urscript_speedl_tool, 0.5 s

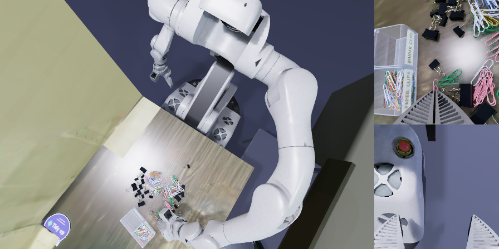R -164 1280 540, -5 100 -8, -84 0 55, 119. L -134 1031 -293, -51 86 -10, 66 46 60, 0. Base. Camera 1047, 0 98 18, 100 0 0

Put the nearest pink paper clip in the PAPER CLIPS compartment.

speedl(in_tool([0.001, 0.000, 0.000, 0.00, 0.00, 0.00]), a=5) # right
rq_move(2) # right
speedl(in_tool([-0.001, -0.004, 0.002, 0.12, -0.22, -0.44]), a=5) # left
rq_move(255) # left
set_base([0.000, 0.000, 0.000])
